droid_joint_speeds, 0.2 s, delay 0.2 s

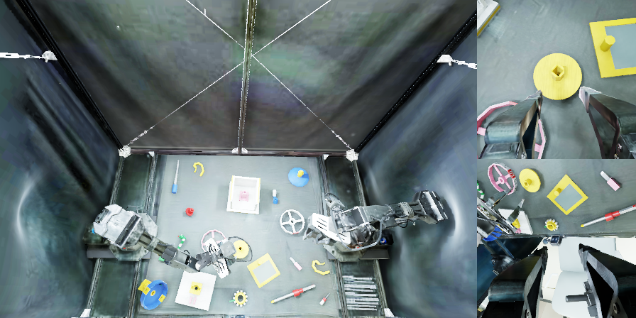R joints 11 -38 21 2 79 119, -60 -227 315, -10 43 -90, -31 -87 -38, 32. L joints -25 11 32 -112 -37 73, -70 36 73, 31 -63 -71, -89 -45 1, 41. Camera -230 48 1236, 46 -3 -89, 0 -100 3

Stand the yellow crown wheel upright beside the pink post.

[0.00, 0.00, 0.00, 0.00, 0.00, 0.00, 0.46, 0.01, 0.00, 0.00, 0.00, 0.00, 0.01, 0.35]
